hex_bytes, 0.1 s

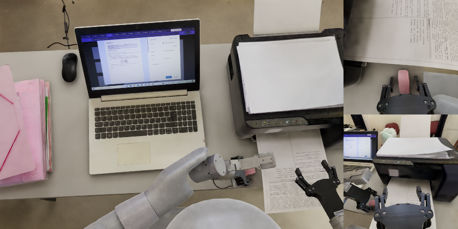R 381 956 156, -28 30 91, 96 3 28, 71. L 237 1128 179, 58 81 11, 19 0 -98, 50. Camera 1147, 0 95 31, 100 0 0

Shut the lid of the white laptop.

8008008008008008000008107FC7E77FC809803447
